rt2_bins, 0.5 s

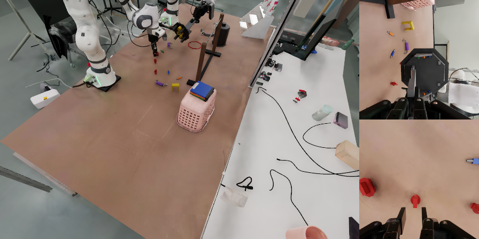R 187 -143 90, 0 1 -100, 66 -75 -1, 29. L 374 129 280, -16 -92 -34, -6 -34 94, 6. Camera 861 -1149 871, -22 54 -81, 89 44 6

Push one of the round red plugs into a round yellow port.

0 128 128 128 128 128 128 168 125 136 131 97 133 153 255
